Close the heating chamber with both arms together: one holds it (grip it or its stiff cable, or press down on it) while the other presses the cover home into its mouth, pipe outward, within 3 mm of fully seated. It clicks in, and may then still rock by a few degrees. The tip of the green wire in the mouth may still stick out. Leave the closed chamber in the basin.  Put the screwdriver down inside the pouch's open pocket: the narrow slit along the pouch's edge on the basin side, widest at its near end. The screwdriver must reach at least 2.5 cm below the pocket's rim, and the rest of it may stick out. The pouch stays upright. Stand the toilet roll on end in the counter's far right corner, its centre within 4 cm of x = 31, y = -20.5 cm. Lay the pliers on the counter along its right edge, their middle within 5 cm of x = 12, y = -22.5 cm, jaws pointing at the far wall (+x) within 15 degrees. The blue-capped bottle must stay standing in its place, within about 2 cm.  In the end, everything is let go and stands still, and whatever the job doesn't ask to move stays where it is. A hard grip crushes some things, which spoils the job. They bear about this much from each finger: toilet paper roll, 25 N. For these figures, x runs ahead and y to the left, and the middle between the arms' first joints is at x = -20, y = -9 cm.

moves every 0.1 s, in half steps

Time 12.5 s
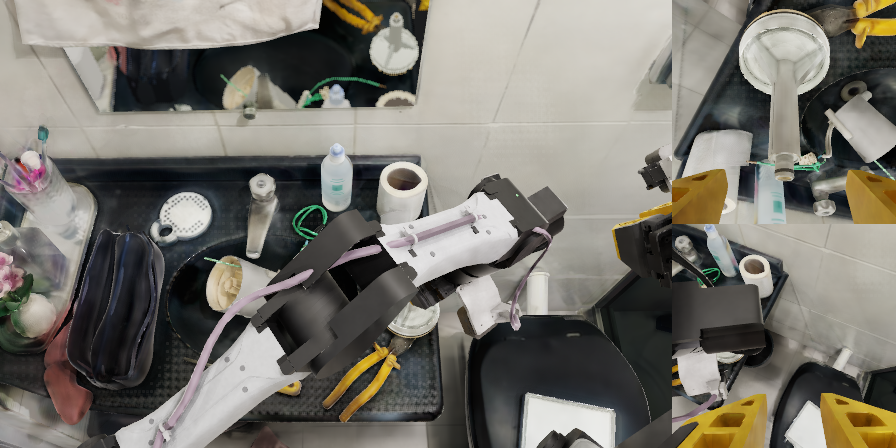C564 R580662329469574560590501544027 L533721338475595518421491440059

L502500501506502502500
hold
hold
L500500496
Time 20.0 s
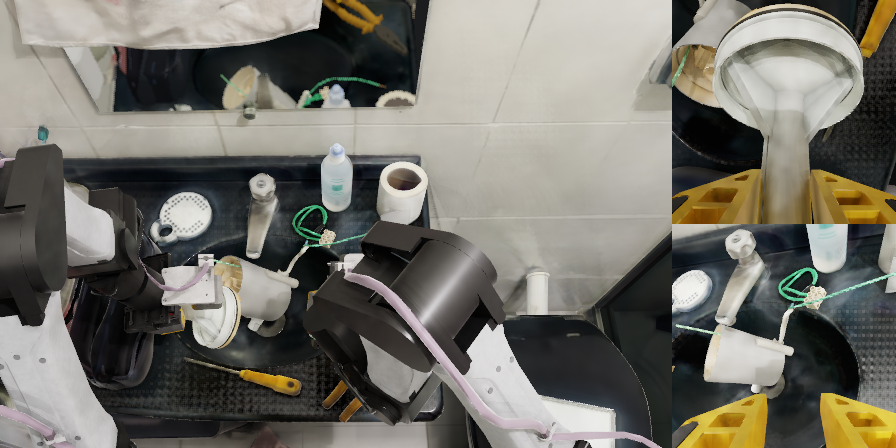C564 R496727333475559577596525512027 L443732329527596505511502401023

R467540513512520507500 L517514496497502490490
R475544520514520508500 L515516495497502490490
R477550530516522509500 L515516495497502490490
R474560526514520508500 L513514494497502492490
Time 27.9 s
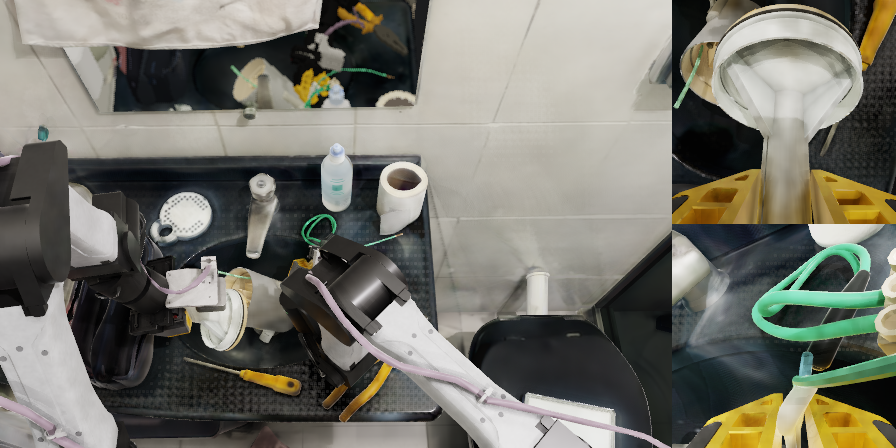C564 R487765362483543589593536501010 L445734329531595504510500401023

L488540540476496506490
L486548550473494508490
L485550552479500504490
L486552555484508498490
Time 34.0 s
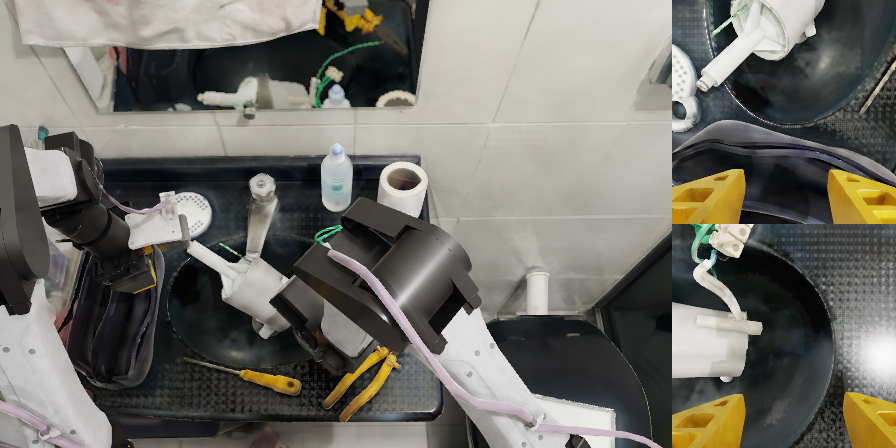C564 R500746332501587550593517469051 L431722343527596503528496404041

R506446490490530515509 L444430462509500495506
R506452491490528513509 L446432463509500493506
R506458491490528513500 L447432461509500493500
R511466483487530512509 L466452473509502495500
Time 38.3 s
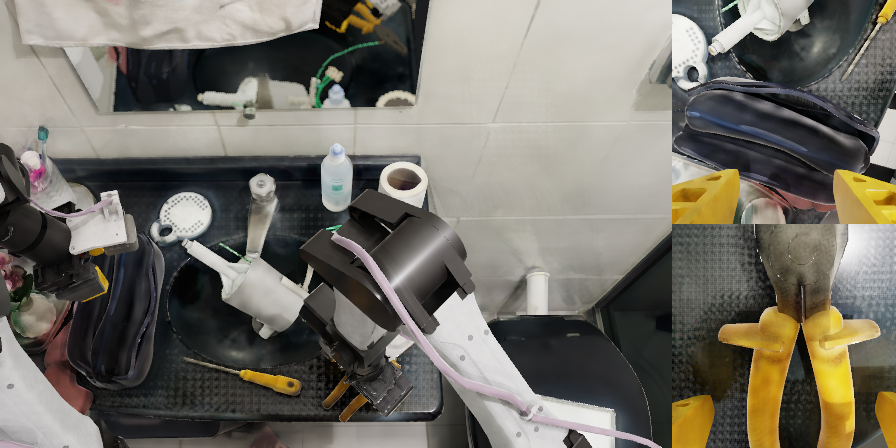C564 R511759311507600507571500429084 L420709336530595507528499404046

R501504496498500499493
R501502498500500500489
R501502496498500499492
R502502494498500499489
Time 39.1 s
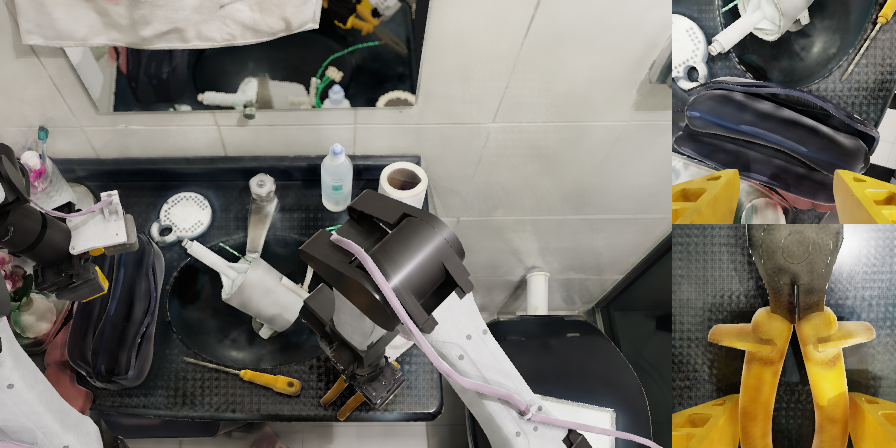C564 R511760312507600506570500429053 L420709336530595507528499404046

R501502496498500499460
R501470498500500500460
R501438498
R497438501
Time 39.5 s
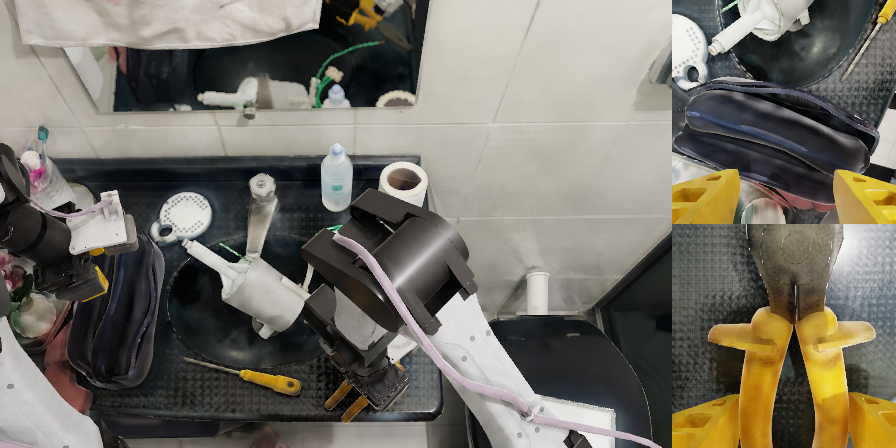C564 R513757309510599504570496429053 L420709336530595507528499404046

R483450515506500507490
R479470520508500507490
R485476516506500507490
R485476516506500507490
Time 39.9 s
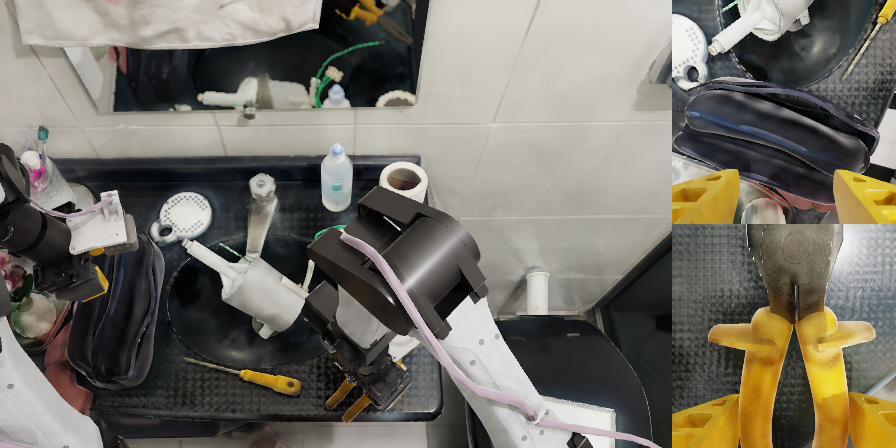C564 R513755310509599504570496429053 L420709336530595507528499404046

R486476514505500504490
R487480512505500504490
R491488507
R497496501
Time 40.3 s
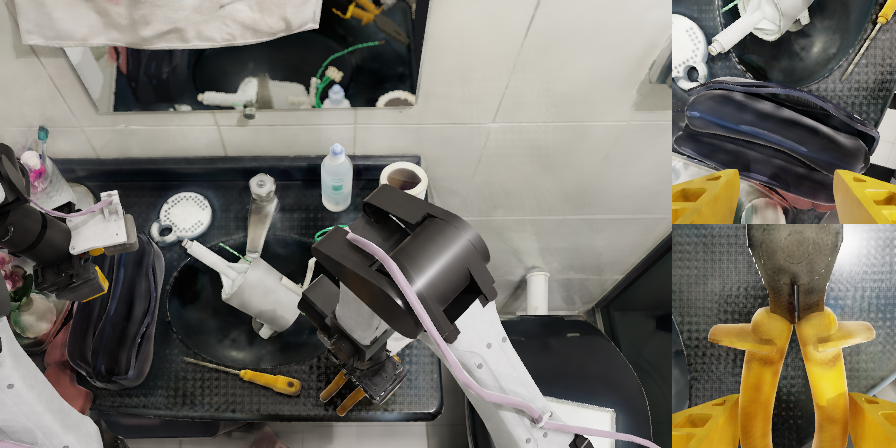C564 R511752312507600507570500429053 L420709336530595507528499404046

hold
hold
R510500508500488500490 L526512489501506507500
R519500518500478500490 L549522479501512513500
R524502525500466500490 L568530469500516517500
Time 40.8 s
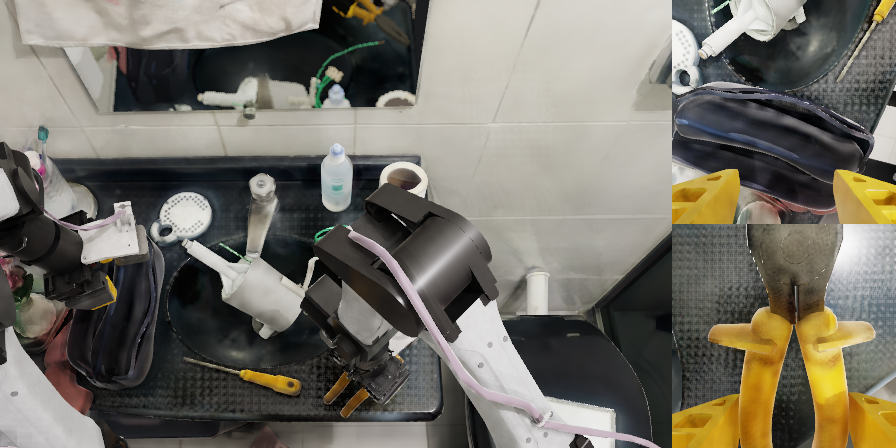C564 R513752312507600506573499432053 L425711334527596507525500403046

R521502523500472500490 L551522480497512512500
R517502526500468500490 L549522479497510514500
R519502527500464500490 L553526480500510517500
R525502534501460503490 L570530472498514521500
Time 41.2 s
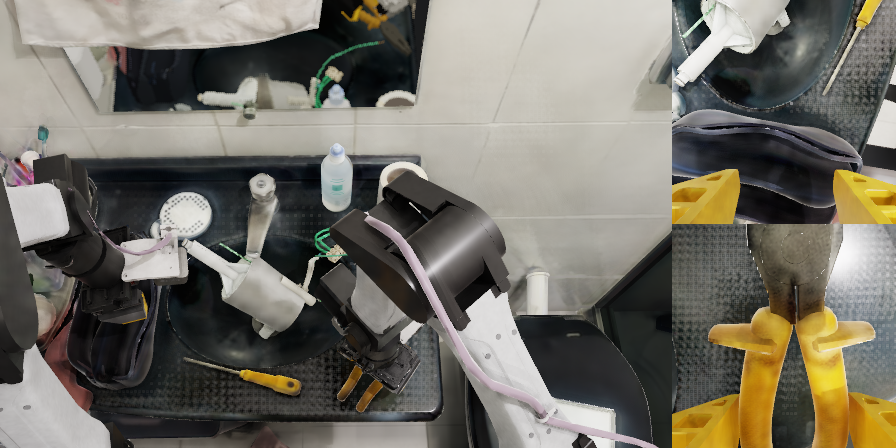C564 R516752315507600506582498442053 L435715330520598505516502401046

R517502526501468503490 L548522478498510516500
R518504525499466502490 L543524479498508516500
R518504525499464502490 L549526481501510518500
R524504531501460503490 L565532472500514522500
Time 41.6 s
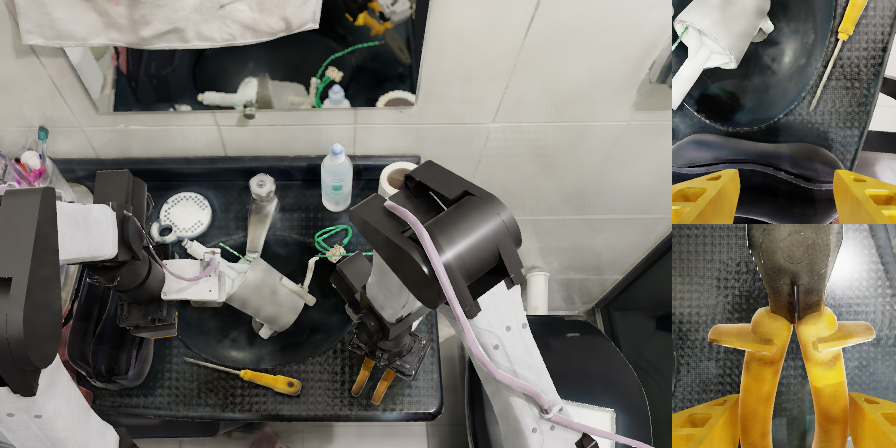C564 R520752319505600507589499454053 L445720325512599504507503400046

R517504526501468503490 L546524477498508516500
R516506524499466502490 L542524480500506517500
R518506525499464502490 L549528481501506520500
R522506531499460502490 L565536468498512521500
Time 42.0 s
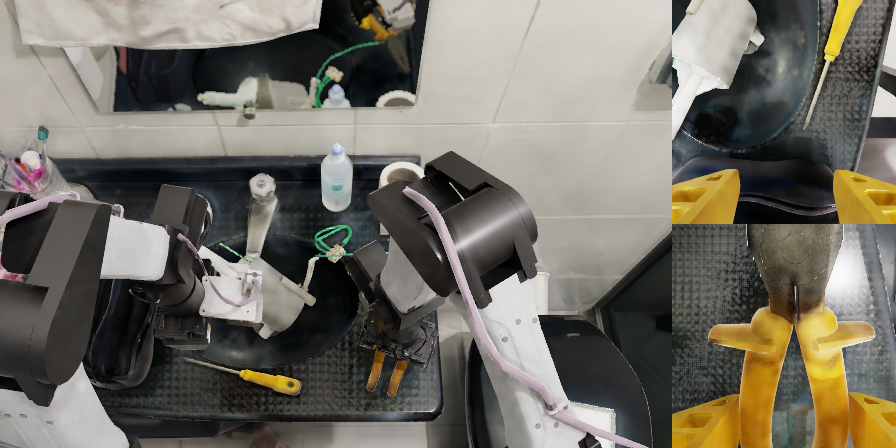C564 R524752322504600507595499467053 L455722322505600505498505400046

R515506528501468503490 L542532472496506516500
R514510529501466503490 L539538468495504517500
R514514534501464503490 L545540469496506520500
R518516540502460505490 L563546463497510525500
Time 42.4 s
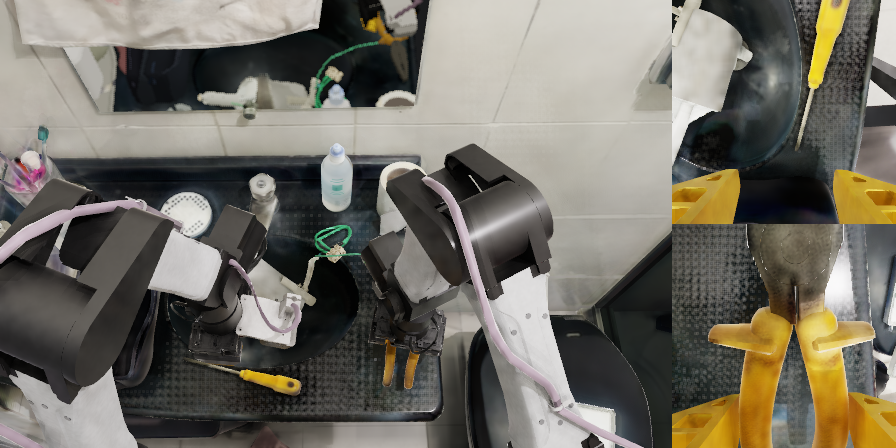C564 R527752325503600508598499481053 L464727317497600503490503401046

R514518534501466503490 L544536472498506521500
R513532522499474502490 L543538485501504518500
R513546516497482503490 L552542495506506517500
R517552511495488502490 L561548494505510519500
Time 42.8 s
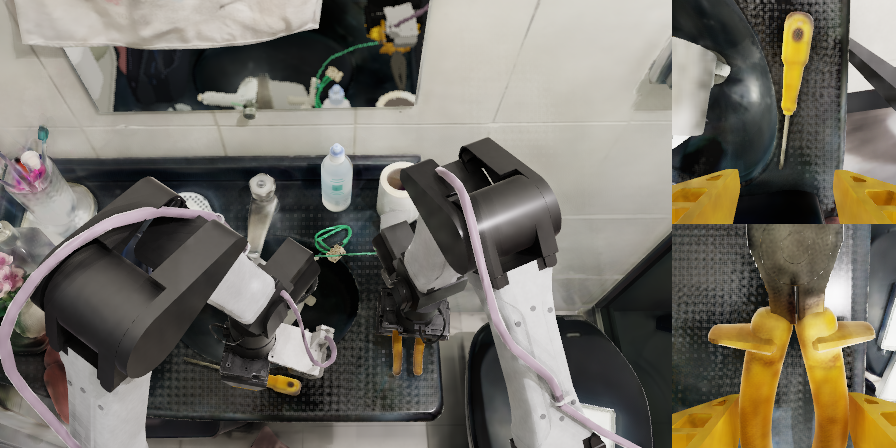C564 R529754330501600510600500491053 L472732311488599502483500401046

R516546509495492502490 L551540497505506515500
R508534507497492503490 L535540503506504513510
R502524505499494504490 L524540505506504513510
R499520502499494504490 L520542504506506513505
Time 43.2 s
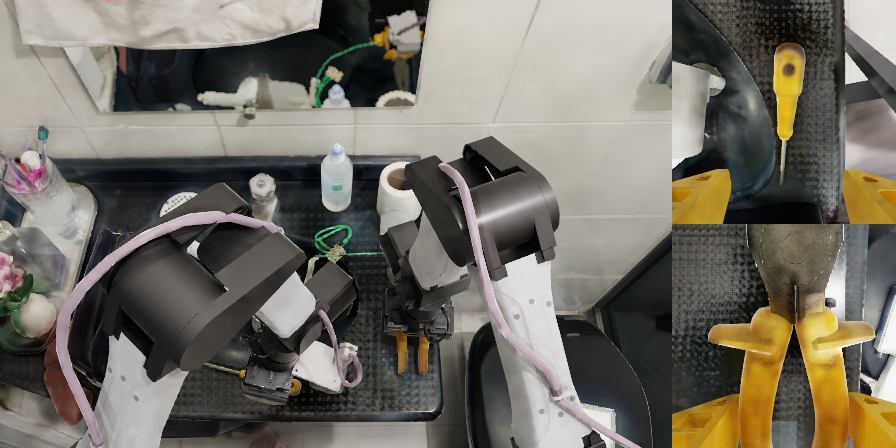C564 R531757331501600509600499493053 L477738309481598503480499402056

R500520500 L517536505504508510500
R500520500 L519532507505506509500
R500520500 L516530509503506508500
R501516498 L516528509504506506500
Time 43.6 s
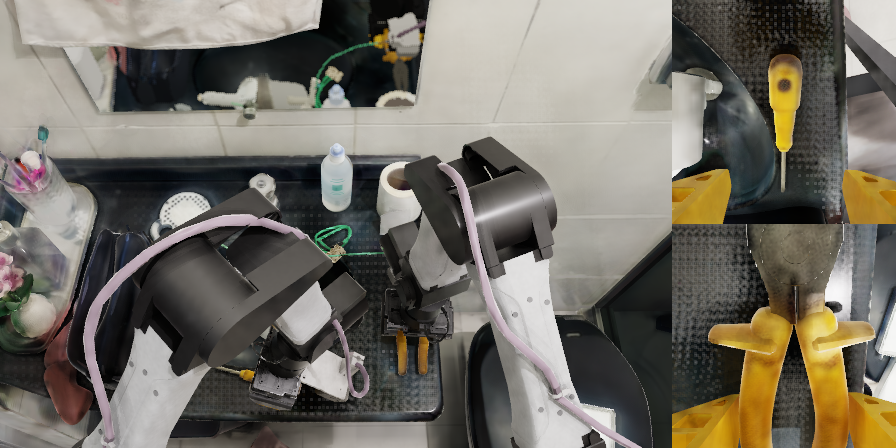C564 R531758331500600509600500494053 L478741308478598504477498403056

R501510498 L515528506504506506500
R500506500 L515528506503506508500
L513526505504506506500
L512520507505504504500
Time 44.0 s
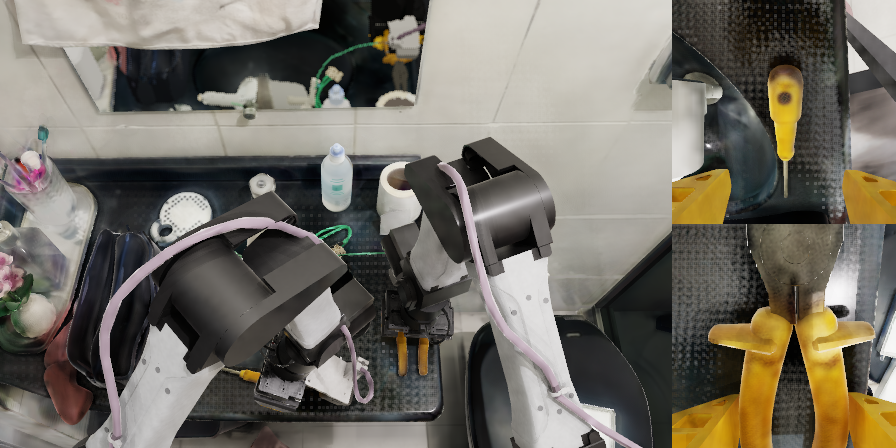C564 R531759331499600508600501495053 L479743308476597505475498403056

L508516507
L506516507
L506516507
L506516507
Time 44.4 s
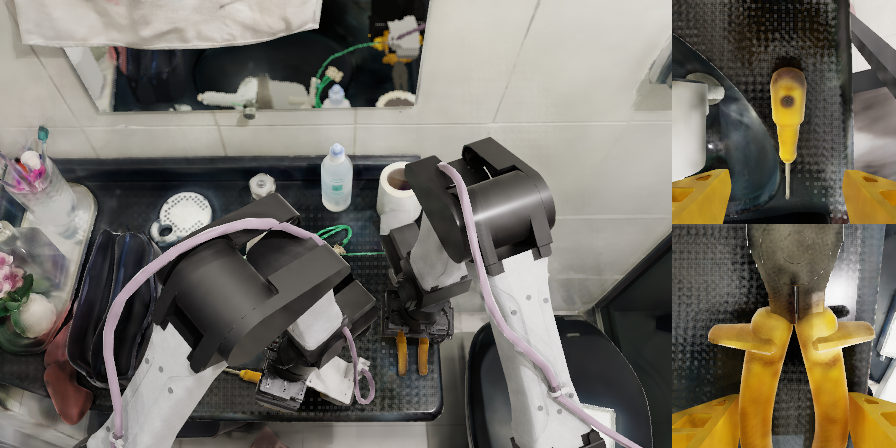C564 R531759331499600509600501495053 L479744308476597505475499403056

L505512504
L505506504
L503502503
hold
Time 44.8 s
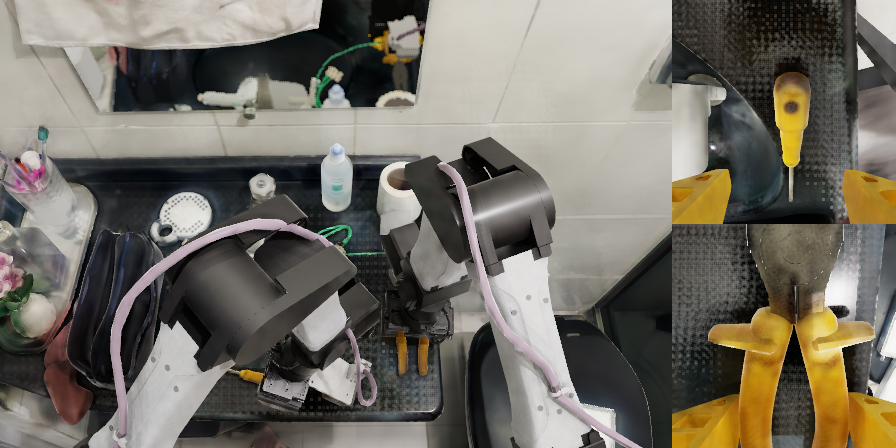C564 R531759331499600509600501495053 L480745309475597506474500404056

hold
hold
hold
R501500498500502500520 L503520497
R501500498500502500520 L507540494
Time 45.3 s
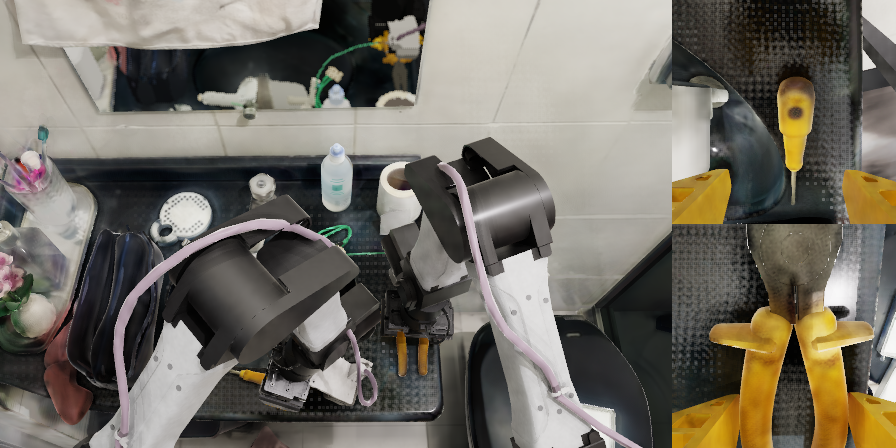C564 R531759331499600509600501495062 L481747309475597507474501404056

R503470499500500500517 L506550491
R507440499 L503548488
R506428500 L503536493
R511412511508498501500 L504532495
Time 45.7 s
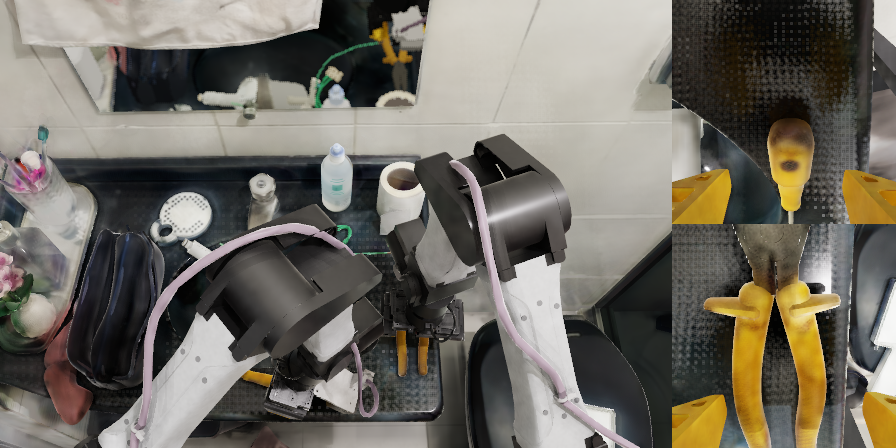C564 R533755329500600506600500494071 L481755308475596507473500404056

R520410508513496501500 L501532496
R531408497511494500500 L499534497
R536408497512494498500 L498522495497498501493
R538410496513492499500 L498510495497500501493
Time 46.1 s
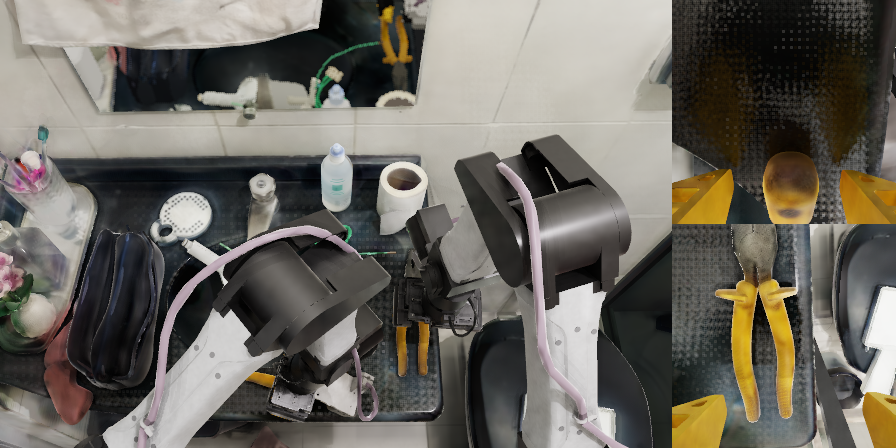C564 R537740330499599512600502494071 L481760308475596507474500404051

R540408497514492497500
R527436496510492497500
R527438496510490497500 L497500497498500499493
R535434488510490497500 L497500497498500499493
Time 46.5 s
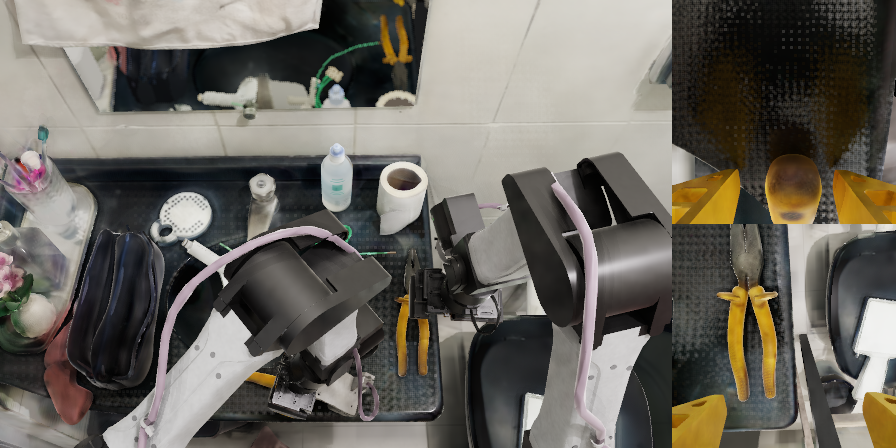C564 R542730329499599516600502496071 L482760308475596507474500404045

R542418487512492496500 L497500497
R541412495516490498500 L497500497497500501493
R537416493514490497500 L497500497497500501493
R534426490512490498500
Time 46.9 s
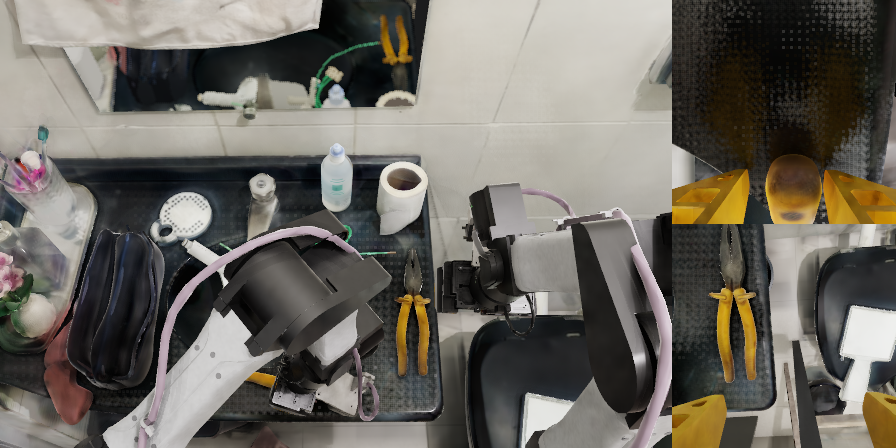C564 R550716328499597523600501497071 L482760308475596507474500404037

R524444488509490499500
R513468490504490500500 L499502497498500499463
R503486488502492501500 L499502497500500500463
R496494488500494500500 L498502499500500500476
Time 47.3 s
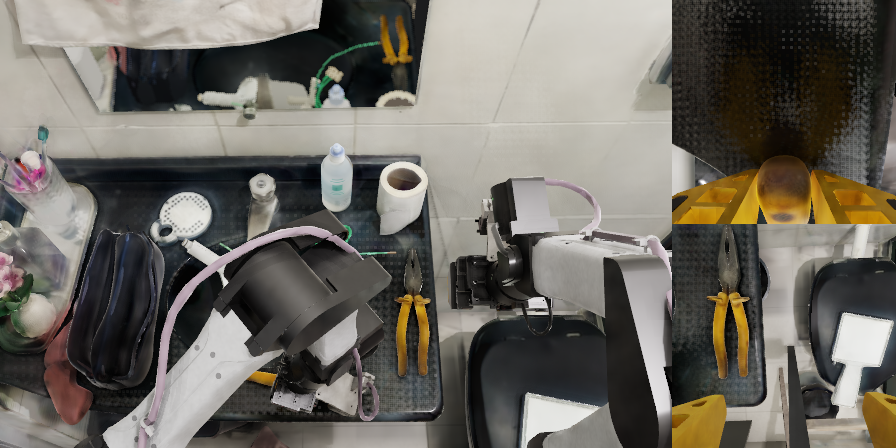C564 R552712328500597526600501500071 L482760308475596507474500404024

R496494488 L496500499499500502476
R497494490 L497486497499500502476
R497494490 L500474500
R497494492 L500466500
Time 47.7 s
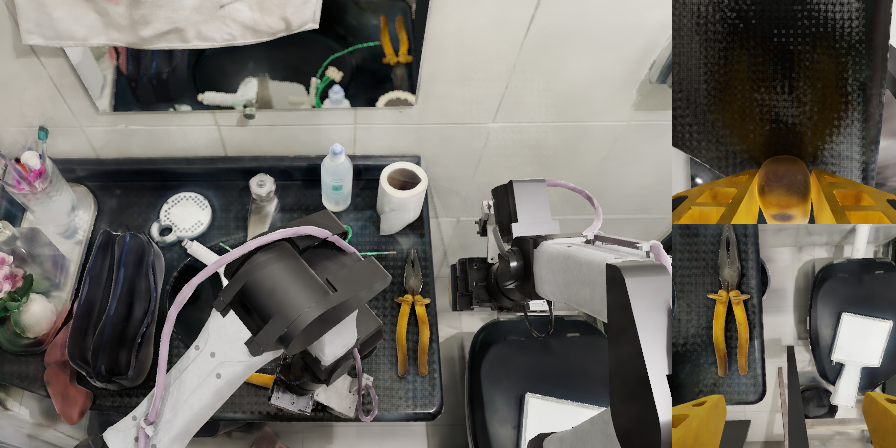C564 R552711328499597526600500501071 L480760307473596506474498404024

R498496495 L505460504
R497500497 L511458509504500495490
L511460509504500495490
L508462507504500495490
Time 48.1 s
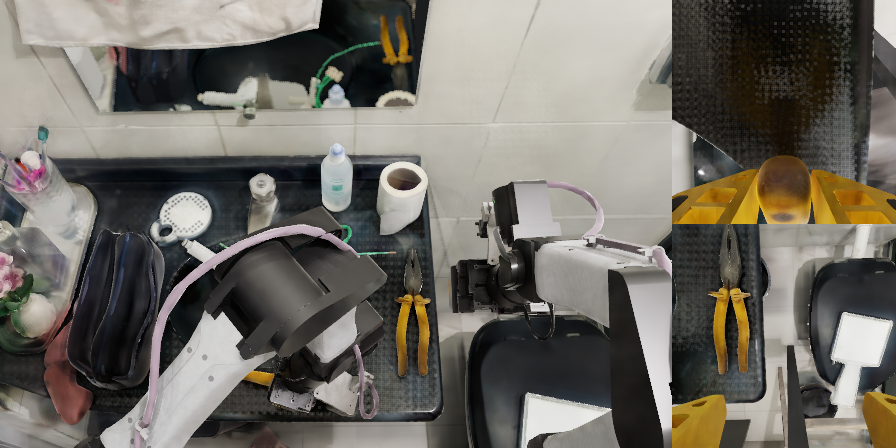C564 R552711327499597526600501501071 L481756307473596506474498404024

L507462505
L507462505
L508468507
L509474506
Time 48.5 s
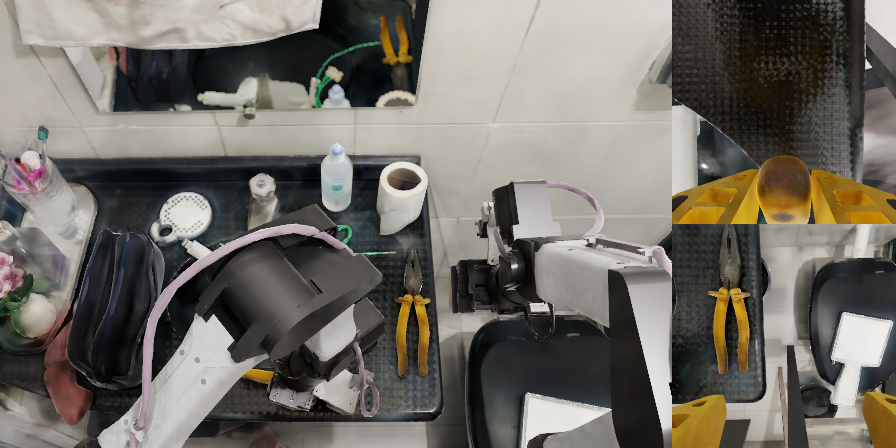C564 R552711327499597526600501501071 L481754307473596506474499404024

L507480505
L505480504
L505480504
L505480504
L507484505
